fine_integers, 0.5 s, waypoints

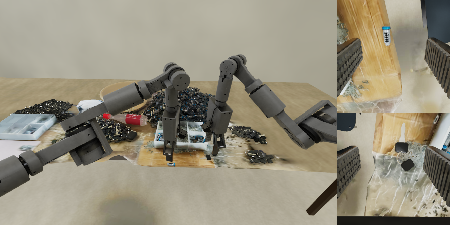R 529 -174 99, 1 0 -100, 98 19 1, 62. L 493 -11 98, 0 -1 -100, -97 22 0, 63. Base. Camera 55 -1 574, 83 0 -55, 1 -100 0
52881,-17444,9861,19906,24244,56,6223,49250,-1106,9763,19515,-24480,100,6301,0,0,0

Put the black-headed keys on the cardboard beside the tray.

53411,-17392,9061,19853,24339,101,4230,49647,-911,9019,19667,-24466,-9,3727,27,35,0
